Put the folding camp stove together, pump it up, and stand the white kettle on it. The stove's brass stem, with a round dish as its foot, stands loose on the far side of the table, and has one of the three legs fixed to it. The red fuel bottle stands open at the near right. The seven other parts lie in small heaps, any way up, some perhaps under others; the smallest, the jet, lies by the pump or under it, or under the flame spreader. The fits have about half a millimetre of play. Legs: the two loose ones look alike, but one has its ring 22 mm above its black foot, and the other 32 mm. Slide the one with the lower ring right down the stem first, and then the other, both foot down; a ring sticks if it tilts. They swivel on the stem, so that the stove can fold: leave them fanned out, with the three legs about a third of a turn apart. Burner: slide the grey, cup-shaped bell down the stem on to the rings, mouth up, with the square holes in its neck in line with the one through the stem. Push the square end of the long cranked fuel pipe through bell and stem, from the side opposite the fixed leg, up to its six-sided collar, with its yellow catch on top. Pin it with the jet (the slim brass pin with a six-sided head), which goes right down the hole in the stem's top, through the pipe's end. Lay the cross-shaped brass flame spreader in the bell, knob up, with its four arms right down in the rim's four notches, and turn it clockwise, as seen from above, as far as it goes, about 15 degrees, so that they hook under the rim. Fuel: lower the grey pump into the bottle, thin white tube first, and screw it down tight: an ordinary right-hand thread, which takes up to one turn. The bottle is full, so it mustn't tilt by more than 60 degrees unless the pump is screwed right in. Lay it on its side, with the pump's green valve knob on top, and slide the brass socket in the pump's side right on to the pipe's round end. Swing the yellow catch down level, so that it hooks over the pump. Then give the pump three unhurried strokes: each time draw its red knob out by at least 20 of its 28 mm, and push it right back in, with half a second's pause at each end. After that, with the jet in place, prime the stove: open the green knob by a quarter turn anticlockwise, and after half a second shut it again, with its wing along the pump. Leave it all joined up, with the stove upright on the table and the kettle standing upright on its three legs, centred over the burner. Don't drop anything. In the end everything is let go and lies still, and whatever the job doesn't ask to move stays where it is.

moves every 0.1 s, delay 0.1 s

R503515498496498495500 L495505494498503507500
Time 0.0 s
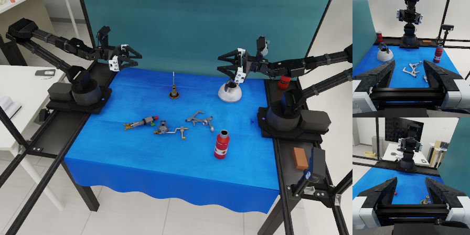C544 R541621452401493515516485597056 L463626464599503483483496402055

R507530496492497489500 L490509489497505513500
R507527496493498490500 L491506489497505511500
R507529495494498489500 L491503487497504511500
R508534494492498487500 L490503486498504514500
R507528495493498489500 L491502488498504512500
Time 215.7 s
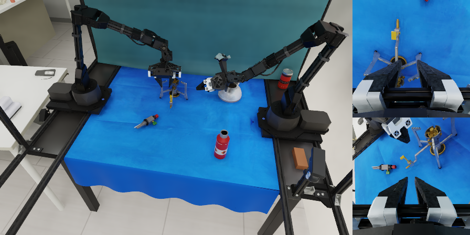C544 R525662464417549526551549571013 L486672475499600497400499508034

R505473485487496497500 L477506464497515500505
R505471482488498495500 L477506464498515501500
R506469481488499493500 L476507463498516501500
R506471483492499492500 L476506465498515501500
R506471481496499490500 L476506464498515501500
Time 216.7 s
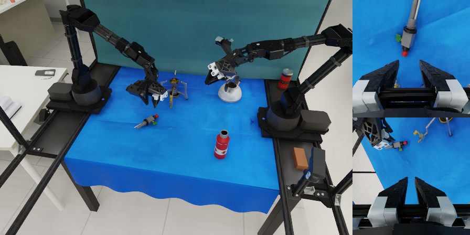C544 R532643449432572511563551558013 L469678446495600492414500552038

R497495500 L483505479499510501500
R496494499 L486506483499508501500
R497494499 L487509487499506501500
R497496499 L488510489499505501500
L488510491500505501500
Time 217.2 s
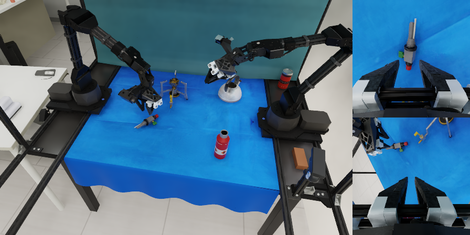C544 R531642449431572511563551558013 L466679439495599490421502561038

L488510493500504502500
L488511493500504502500
L488511493500504503500
L489511493500504503500
L490509495501503502500
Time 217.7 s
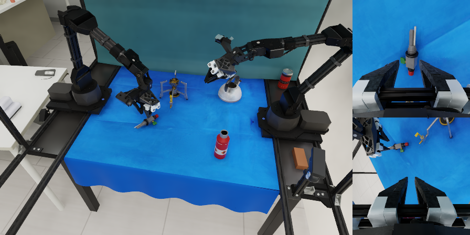C544 R531642449431571511563552558013 L464681436495599490424503565038

L491507497
L492506499
L492506500
L493506499
L492506500
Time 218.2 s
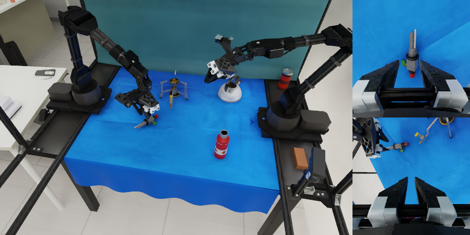C544 R531642449431571511563552558013 L464682436494599490425502566038

L494505500
L496503500
hold
hold
hold
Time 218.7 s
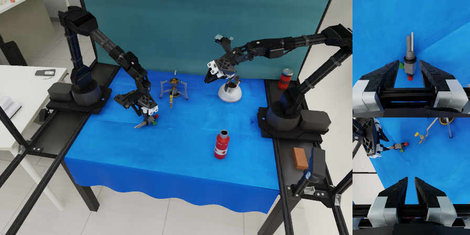C544 R531642449431571511563552558013 L462683435493599491425501567038

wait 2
L499507499
L498515500499499501500
L499513499
L499512500
L500510499
L499511500
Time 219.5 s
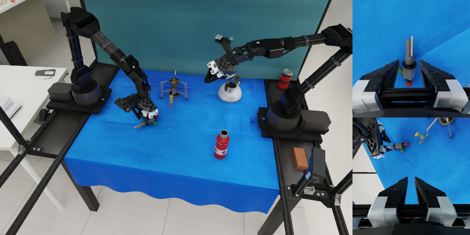C544 R531642449431571511563552558013 L461689435492599490424500565038

L500509499
L500509500
L500506500
L500506499
L499507499
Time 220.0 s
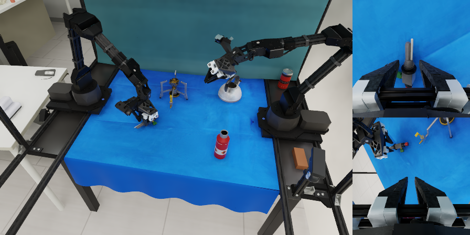C544 R531642449431571511563552558013 L461692435492599490424500565038

L499506499
L500502499
hold
hold
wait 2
L500500500500501500461
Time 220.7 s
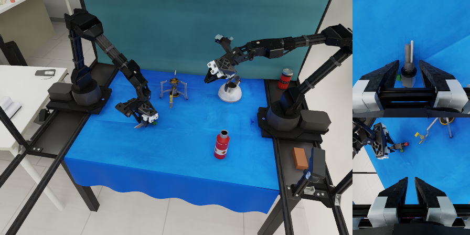C544 R531642449431571511563552558013 L461694435492599490424501566038

L500500501500501500461
L500500500500500500475
L500500500500500500480
L500500500500500500480
L500500501500500500480
L501493501
L501485500
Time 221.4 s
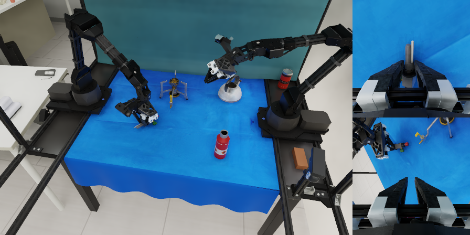C544 R531642449431571511563552558013 L461694435492599490425500566020

L500471500
L504458498
L506466498
L506480498499499497490
L506490498
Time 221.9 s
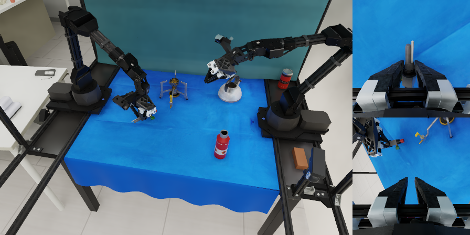C544 R531642449431571511563552558013 L459685436490599491426498567020

L507492497499499497490
L507493498
L507492497
L505494498
L503496499
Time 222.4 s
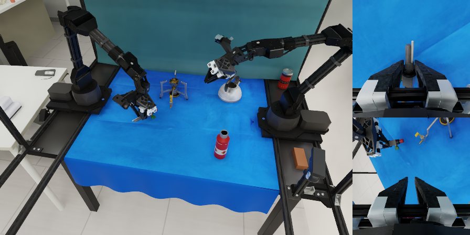C544 R531642449431571511563552558013 L461683435492599490425500566020

L502498499
hold
hold
hold
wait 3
R511490498500500500521 L507498502503503497490
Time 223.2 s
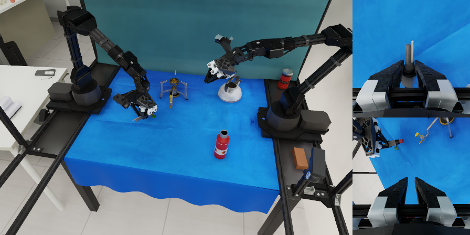C544 R531642449431571511563552558013 L461682435493599490425501566020

R522479497500500500521 L514496505506507494490
R527472495500500501513 L517494505507509492490
R506490497500500501510 L516494506508510492490
R484509499500500501508 L518494506508510491490
R472520501500500501505 L519494505507510491490
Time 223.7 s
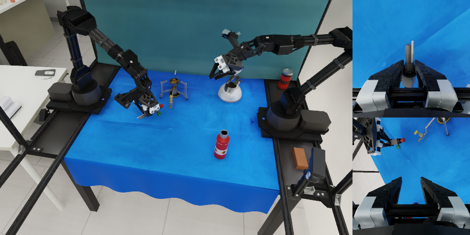C544 R535638448431572511563552558041 L468680438503600501434502575020

R471527502 L520494505507510491490
R472530503 L520493506508511491490
R474532504 L521493506508511491490
R485523504 L525492507510513489490
R495512504 L529491508511515488490
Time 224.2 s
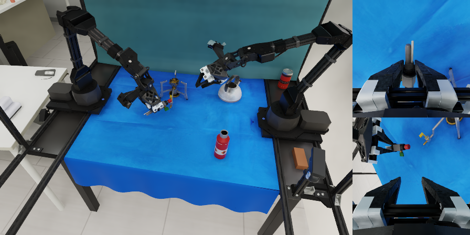C544 R522648448430571510562553559041 L477676440518598510445502583020

R501505504 L531491509512516487490
R503503504 L531492510513515487490
R503504504 L532491509513516487490
R503504504 L532491509513516487490
R503503503 L532491508513516487490
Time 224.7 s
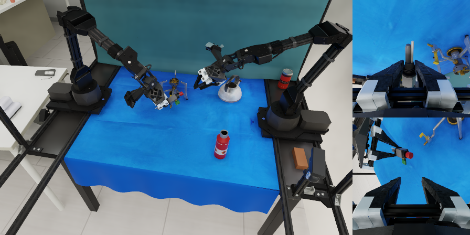C544 R522649448430571510562552558041 L490670445541589520463495593020

R502502501 L532491509513516487490
L521495506509511491490
L518498506508510493490
L517499509508509493490
L517500510508508493490
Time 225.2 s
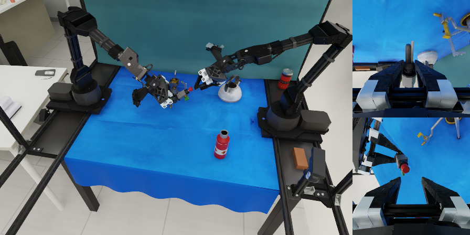C544 R523650449431571511562552558041 L501665446559578522480488597020

L511503509506505496490
L508504509506505497490
L507505508506505498490
L507505508506505497490
L507505507506505498490
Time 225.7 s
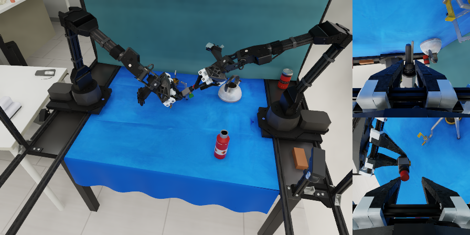C544 R523650449431571511562552558042 L505663448567571522486483597020

L506505507506505498490
L507505507505505498490
L505506506504504498490
L502506506503502500490
L500507505503501501490
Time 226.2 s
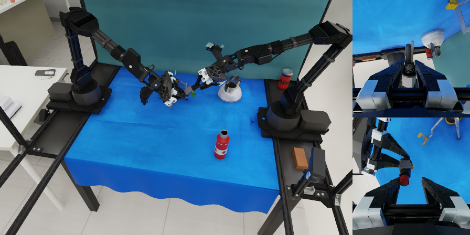C544 R523650449430571511562552558042 L508662448571567521490479597020

L500507505503500501490
L500507505
L499507505
L499506504
L499504503
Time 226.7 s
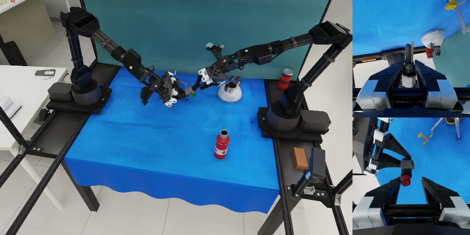C544 R523650449430571511562552558042 L508663449571567522490478597020

L500502502
hold
hold
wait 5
R494502501
R489503502500499500500
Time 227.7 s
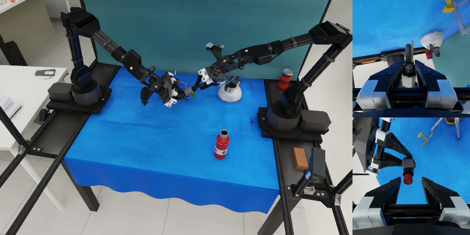C544 R523650449431571511563552558042 L508664450571567523490477597020

R486502502501498500500
R489497502
R490497501
R490497501
R490497502
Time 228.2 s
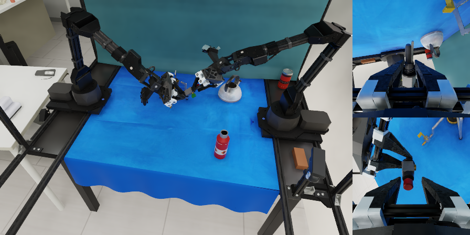C544 R520653449432573510563551559042 L508664450571567523490477597020

R490498502
R490499502
R490498501
R492496502
R494495501
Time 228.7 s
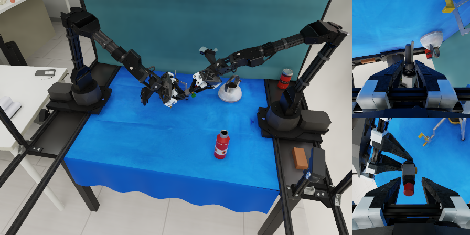C544 R518655449432573510562551560042 L508664450571567523490477597020

R495494501
R496494501
R496494501
R496493501
R497495501
R498497500
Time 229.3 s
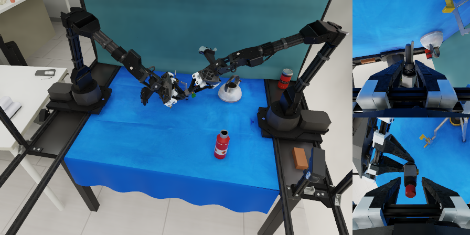C544 R517654449431572510562551560042 L508664450571567523490477597020

hold
R499499500500500501460
R499499500500500501460
R500500500500500500472
R500500500500500500477
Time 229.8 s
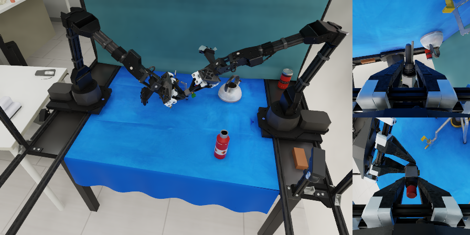C544 R516653449430571510561551560024 L508664450571567523490477597020

R500500500500500500477
R500500500500500500477
L500500500500501500514
L500500500500500500512
L495496499500500500510
L491492498
L479479492
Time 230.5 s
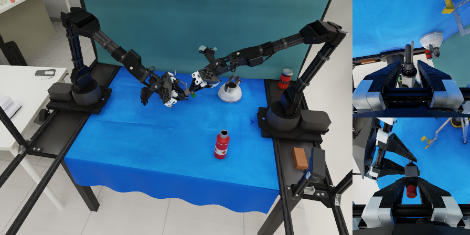C544 R516653449430571510561551560024 L507664450570567524489477597031

L468467487
L475474487
L487487491
L495496496
L497498498
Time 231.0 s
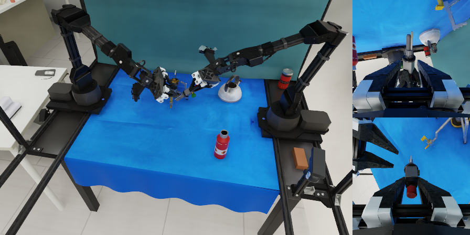C544 R516653449430571510561551560024 L500656447571567523489478597031

L498498497
L498498497
L499498498
L499499498
hold
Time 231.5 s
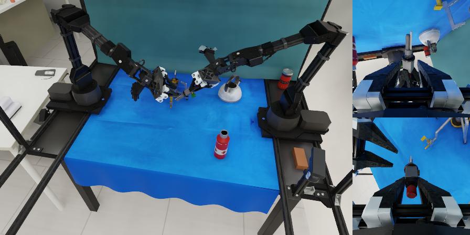C544 R516653449430571510561551560024 L500655447571567523490477597031

hold
hold
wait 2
R503486496500500499490
R505472491500499498490
R506462488500499498490
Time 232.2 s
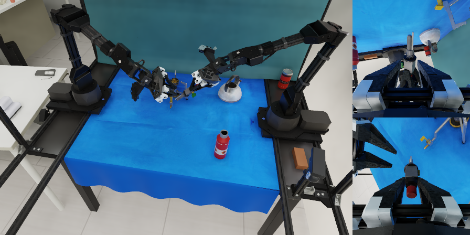C544 R517650450432572511563550559024 L500655447571567523490477597031

R509461479500497495490 L502501498495498500500
R512463475500496492490 L503502495489497499500
R514466473500495491490 L505502494486495498500
R516470470499495489490 L507502496484493498500
R518474467499494487490 L508503497483492498500
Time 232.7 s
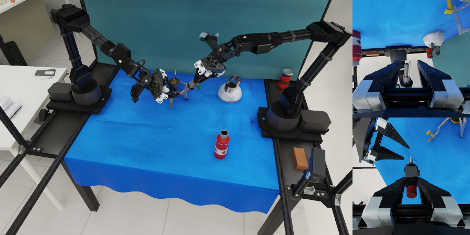C544 R521635441441580508566542562024 L500656444571569516487491599031

R517479470500495488490 L507503498485493499500
R518484468500494486490 L509502496483493498500
R519489466500494483490 L510503495481492498500
R514494472500495486490 L509503496485493499500
R516497470500495486490 L508505497485493500500
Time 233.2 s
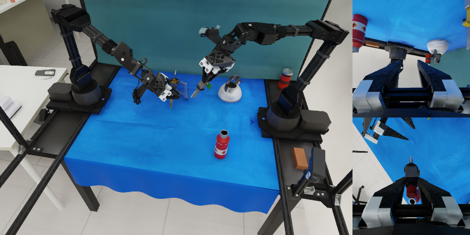C544 R529627428458591504568529567024 L502657441572569505479515597031

R518498467500494484490 L509506494482491500500
R515500473500495487490 L509505497486493500500
R516502472500494486490 L510504495485493500511
R518503468500494484490 L511505494481491500511
R515502472500495487490 L511502495484492499507
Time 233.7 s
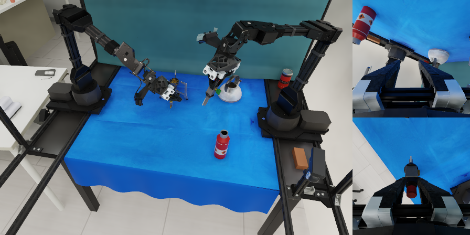C544 R535627417477597502568515571024 L504659438572570496470536589041

R517506470501495487490 L511503495485493499500
R519509468501495485490 L511503494484492500500
R518509470500494487490 L510502496485493500500
R517516472500495489490 L511502496484492500500
R515524475500497491490 L512503494482491500500
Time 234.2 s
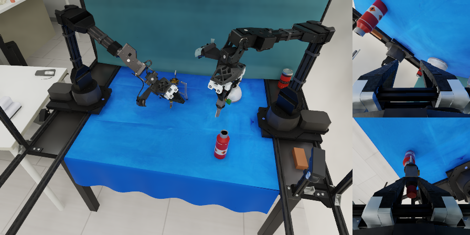C544 R541630405494600500565503576024 L506660435572568488464553577042

R514525478501497492490 L511503495484492501500
R511518486501497494490 L512502494482492501506
R508510494501498496490 L513502493479490501506
R506507499 L514504491477489501500
R505506499 L515503490476489501500
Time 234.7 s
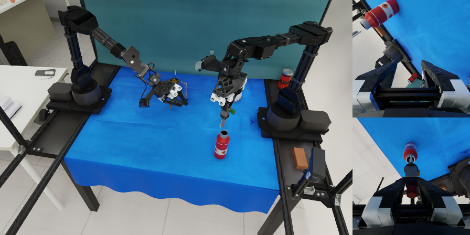C544 R544635400500600500563500577024 L509662431573565478455570556047

R506506499 L515502490476490501500
R505505499 L515502491476489501500
R504504499 L516502491475489502508
R503502499 L516503491475489502508
R502502499 L516502491476490502505
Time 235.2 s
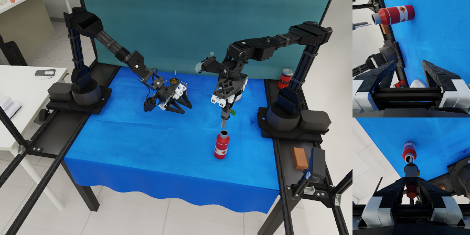C544 R545636399501600501563499578024 L513665426575558467447582523054

L515502490476490502500
L515501492476490502500
L516501492476490502500
L516501492476490502500
L517501493475490502500
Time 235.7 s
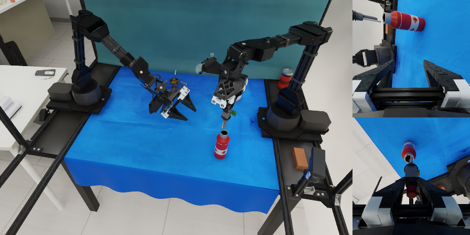C544 R545636399502600501563498578024 L517667420577549459443581490055

L516501492475490503500
L516501491475490503500
L516499492475491502500
L515499490475491502500
L515500489475492502500
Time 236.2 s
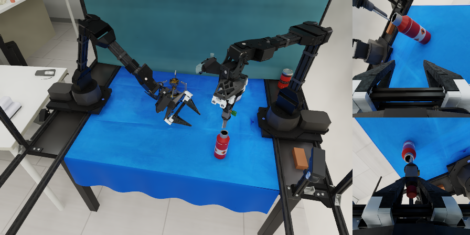C544 R545636399502600501563498578024 L521669416580538454442569456055

L514500488475492502500
L514499487475493501500
L513500487475493501500
L513500487475493501500
L513499487475493501500
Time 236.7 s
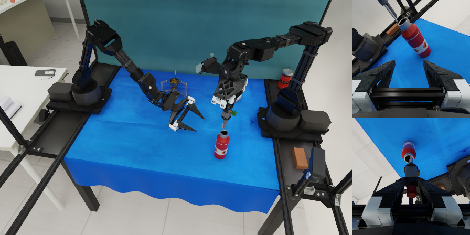C544 R545636399502600501563498578024 L525671411584525451446546430055

L513498488475494500500
L513499488475494500500
L512499489475494500500
L512497489476495499500
L509498493483497499500
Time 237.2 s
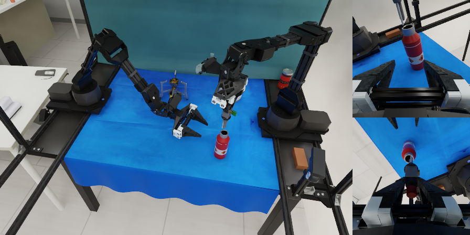C544 R545636399502600501563498578024 L529673406587510452451517414055

L509495494489498498500
L510495496491498498500
L510495494491498498500
L509496495491498499500
L509496495491498499500
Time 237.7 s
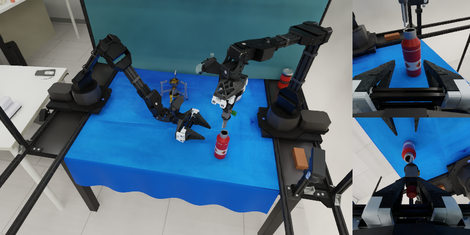C544 R545636399502600501563498578024 L532674404589503454453507412055

L509495495493499498500
L506494497495499498500
L504493498496499498500
L503494500497499499500
L503494500
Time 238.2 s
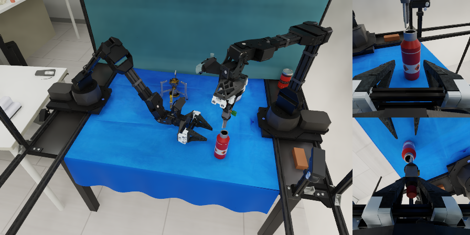C544 R545636399502600501563498578024 L533674403589501454454503411055

L503495500
L503494500
L503494500
L502497500
L501498500
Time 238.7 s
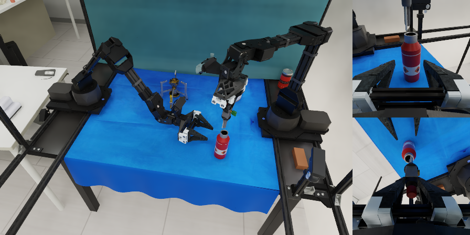C544 R545636399502600501563498578024 L534673403589500455455502411055

hold
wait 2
R500500500500479500490 L505502496
R500499500500457500490 L511504493
R500499500500445500490 L513504490500501500500
R500500499500443500490 L512505487
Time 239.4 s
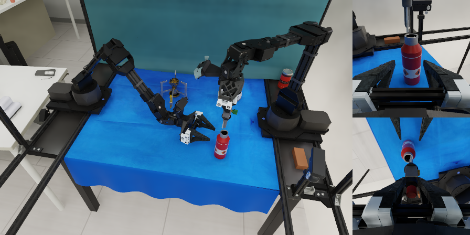C544 R545636400502600501524498597024 L537673402589499455455501411055

R499500499500443501490 L512504489
R498499499499443501490 L512502489
R499499498499464501490 L508501492
R500500498499468500490 L508500494
R500499498499466500490 L507500494
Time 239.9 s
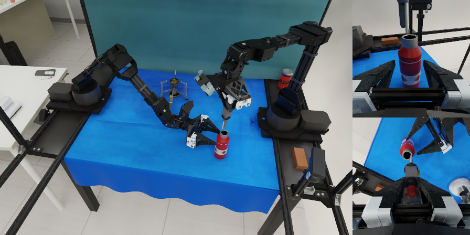C544 R545636400501600502452499588024 L542675398589499455455501411055

R500500498500464500490 L508499494
R500499498500478500490 L504499495
R500500498500479500490 L504499496
R500500498499474500490 L505498495
R500500497499469500490 L506500494
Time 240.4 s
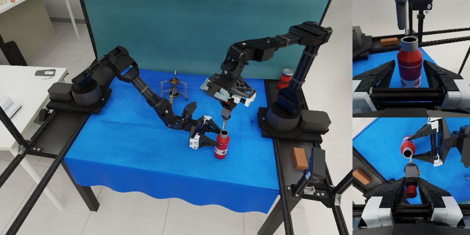C544 R545636400501600502419500558024 L545675397589499455455501411055

R500499497499472500490 L506499495
R500499497499462500490 L504498496
R500499498499450500490 L502498497
R500500497499443500490 L500499498
R501499498500442500490 L500498498
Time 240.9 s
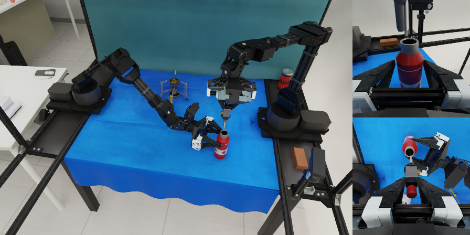C544 R544636400501600502400501494024 L547675396589499455455501411055

R501500497500443500490
R501499497499443500490 L499499498
R501499498499442499490 L499498498
R502499498499442499490 L500497498
R502499498499442500490 L500497498
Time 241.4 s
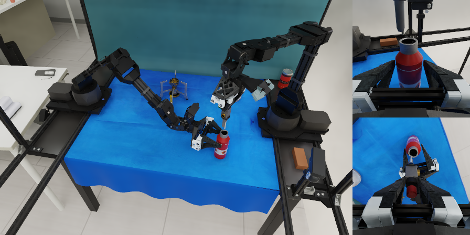C544 R544636399501600502447502416024 L547675395589499454454501411055

R501499498499443500490 L500498501
R502499499499443500490
R502500499500442499490
R503500499500464499490 L501497501
R502500499499485500490
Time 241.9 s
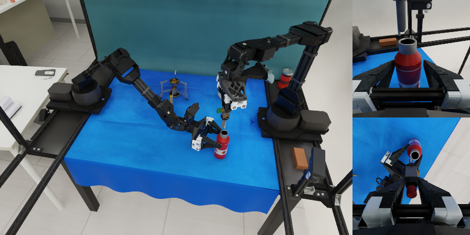C544 R544636399500600501528501404024 L547675395589499454454501411055

R502500500499497499490
R502500499
R502500500
hold
L501497501
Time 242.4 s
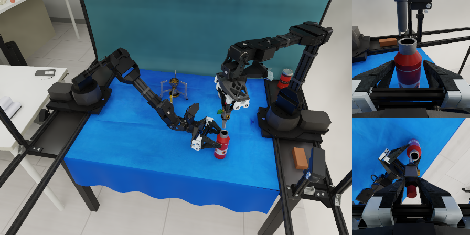C544 R545636399501600501531500405024 L547675395589499454454501411055

R501499501
hold
hold
hold
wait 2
L500499500500500500460
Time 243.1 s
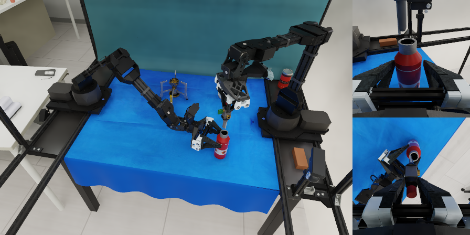C544 R545636399501600501531500405024 L547675395589499454454501411055

L500499500500500500460
L500500500500500500460
L500499500500500500460
L500500500500500500460
hold
